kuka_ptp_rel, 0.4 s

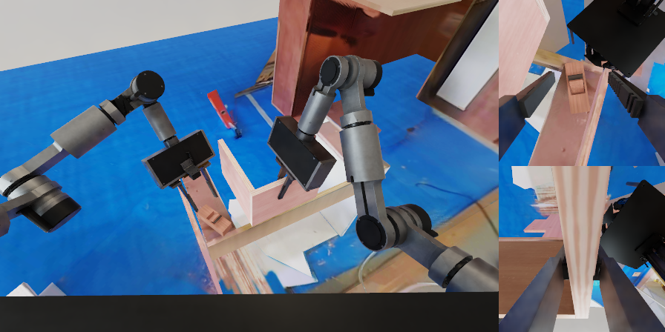R joints 158 -112 -84 -59 2 131 84, 487 -76 784, -13 22 -97, -90 -44 1, 15. L joints -145 -90 139 -60 -73 102 88, 497 120 733, -40 -38 -83, -68 73 0, 59. Torso joints 429. Base. Camera 143 1 1281, 66 0 -75, -1 -100 0

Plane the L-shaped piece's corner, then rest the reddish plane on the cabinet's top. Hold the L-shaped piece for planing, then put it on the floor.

R: GRIP(0.0)
L: PTP_REL {A1 -9.84, A2 -2.29, A3 -0.02, A4 -1.27, A5 -5.56, A6 11.86, A7 2.22}
L: GRIP(59.8)
